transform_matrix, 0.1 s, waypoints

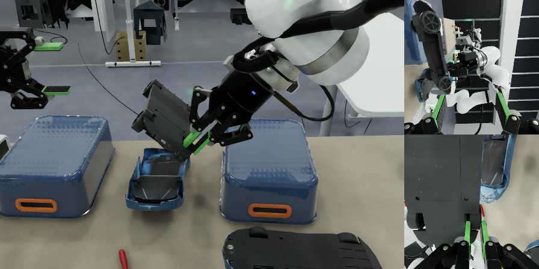R 511 24 193, -2 65 -76, -8 -76 -65, 17. L 577 248 309, -2 -100 0, 0 0 100, 76. Camera -85 34 571, 86 -3 -52, -4 -100 0
right matrix: 0.997 -0.077 -0.016 0.511 -0.047 -0.757 0.651 0.024 -0.062 -0.648 -0.759 0.193; gripper: 0.017
left matrix: 1.000 0.003 -0.016 0.577 -0.016 0.001 -1.000 0.248 -0.003 1.000 0.001 0.309; gripper: 0.076

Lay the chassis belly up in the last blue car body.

right matrix: 0.994 -0.093 -0.052 0.530 -0.073 -0.951 0.299 0.043 -0.077 -0.294 -0.953 0.161; gripper: 0.000
left matrix: 1.000 0.002 -0.015 0.577 -0.015 -0.009 -1.000 0.249 -0.002 1.000 -0.009 0.309
